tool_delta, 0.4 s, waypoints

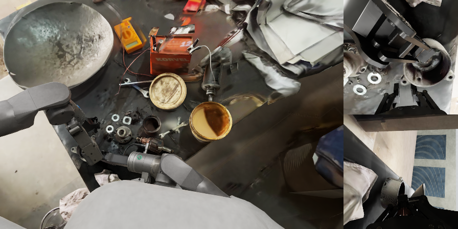R -245 750 134, -93 29 21, -28 -96 6, 0. L -264 774 214, 0 100 1, -86 1 -51, 21. Camera 794, 0 94 34, 100 0 0

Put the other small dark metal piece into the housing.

R500494500502500500500 L501501508499501500479
